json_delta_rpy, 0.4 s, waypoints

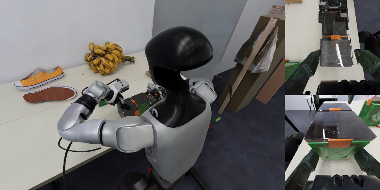R 262 -79 37, 7 90 -42, 100 -7 0, 73. L 265 26 100, -6 -65 -76, -100 8 0, 80. Camera -175 232 572, 62 -43 -66, -57 -83 0

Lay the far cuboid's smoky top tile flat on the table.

{"right": {"position": {"x": -1.4, "y": -0.3, "z": -2.1}, "rotation": {"roll": -0.4, "pitch": 0.8, "yaw": -0.1}, "grip": 0.73}, "left": {"position": {"x": 2.5, "y": 3.6, "z": -4.1}, "rotation": {"roll": 0.7, "pitch": 0.2, "yaw": 1.3}, "grip": 0.76}}
